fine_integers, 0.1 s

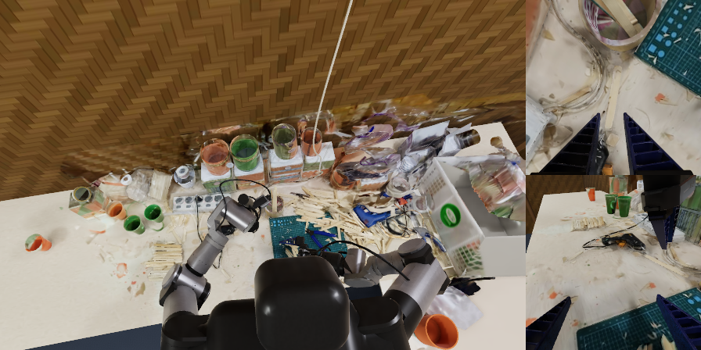R 263 -34 69, 29 92 -26, 95 -30 0, 103. L 415 67 65, 22 -17 -96, -83 -55 -9, 30. Camera 53 30 1275, 42 -3 -91, -9 -100 -1
26285,-3430,6943,-16501,-12082,-12607,10271,41519,6668,6471,26928,-14683,4325,3018

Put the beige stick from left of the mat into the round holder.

26261,-3345,7002,-16427,-12142,-12568,10305,42136,5684,5311,26677,-15797,2672,2909
